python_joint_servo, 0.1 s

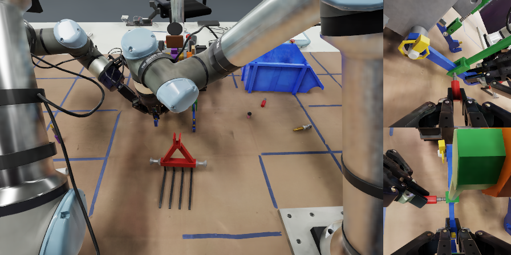R joints 130 -65 110 -151 -103 39, 440 81 69, 35 0 -94, -2 -100 0, 11. L joints -82 -127 -95 -98 51 98, 490 134 67, -49 -72 -49, -71 1 70, 14. Camera -127 -1 562, 71 -5 -70, -5 -100 1
right.servo_j([2.263, -1.126, 1.916, -2.637, -1.805, 0.686])
right.gripper.move(0.011)
left.servo_j([-1.431, -2.208, -1.654, -1.719, 0.888, 1.706])
left.gripper.move(0.014)

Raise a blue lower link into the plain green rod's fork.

right.gripper.move(0.000)
left.servo_j([-1.437, -2.207, -1.657, -1.712, 0.882, 1.701])
left.gripper.move(0.000)
